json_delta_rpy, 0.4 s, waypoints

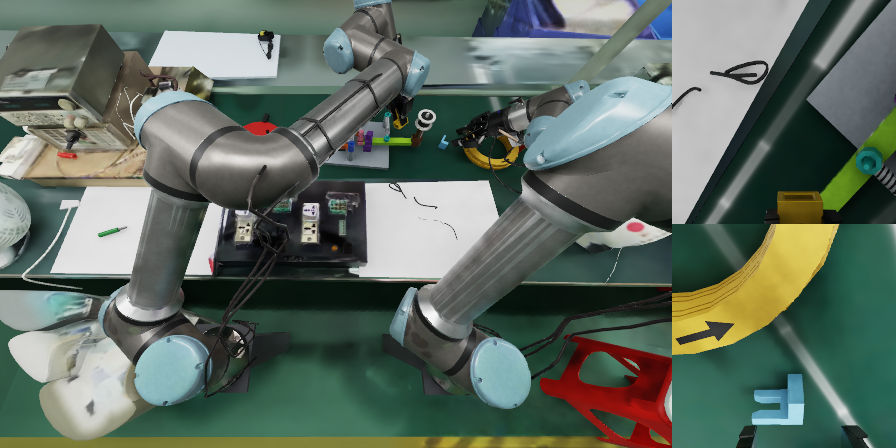R 680 -411 67, 29 54 -79, -88 48 0, 50. L 664 -191 162, -22 -39 -89, 76 51 -41, 25. Camera 76 1 753, 38 0 -93, 1 -100 0

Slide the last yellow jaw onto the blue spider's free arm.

{"right": {"position": {"x": 0.0, "y": 0.0, "z": 0.4}, "rotation": {"roll": 0.0, "pitch": 0.0, "yaw": 0.1}, "grip": 0.58}, "left": {"position": {"x": 71.7, "y": 61.4, "z": -38.3}, "rotation": {"roll": 24.8, "pitch": -12.5, "yaw": -16.9}, "grip": 0.00}}
